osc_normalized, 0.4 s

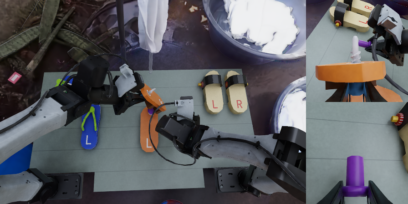R 243 -134 161, 68 -11 -72, 0 -99 14, 27. L 267 22 292, 13 -81 -57, -94 -28 18, 17. Camera 55 3 883, 31 -3 -95, -3 -100 2

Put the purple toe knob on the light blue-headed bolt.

[0.028, 0.061, 0.144, -0.146, -0.052, 0.433, 1.00, 0.000, 0.000, 0.000, 0.000, 0.000, 0.000, 1.00]
